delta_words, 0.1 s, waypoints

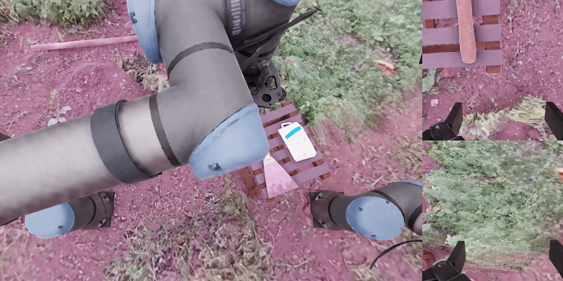R 533 350 289, 0 89 46, 100 1 -2, 88. L 62 427 221, 0 100 0, -95 0 -31, 87. Camera 760, -1 97 26, 100 1 0

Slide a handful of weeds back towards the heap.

L left 87 down 47 away 114 cw 19
